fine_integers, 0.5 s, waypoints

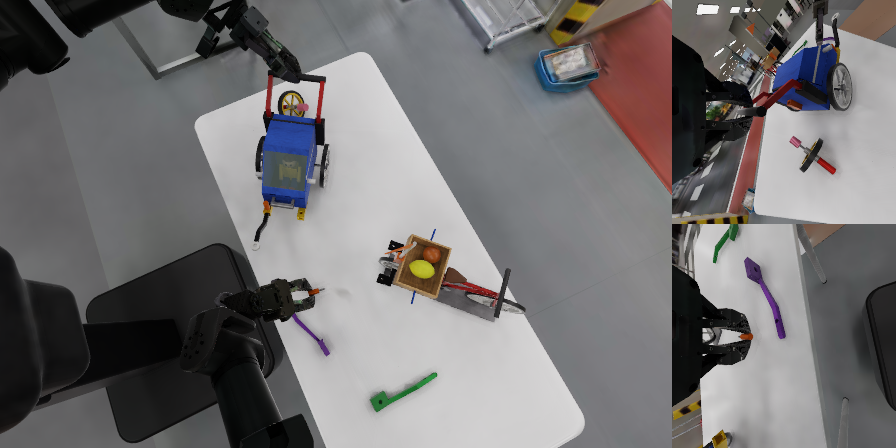R 404 -105 32, 50 -6 -86, 13 99 1, 13. L 586 356 216, 46 -67 -59, 48 74 -47, 16. Camera 449 -166 899, 10 22 -97, 91 -42 0
40393,-10488,3197,1773,26092,-329,1251,58649,35648,21559,4071,23111,-8496,1584

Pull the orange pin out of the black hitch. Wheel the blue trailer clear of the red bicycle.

40329,-10569,1623,1767,26092,-350,0,58651,35643,21567,4063,23110,-8492,0
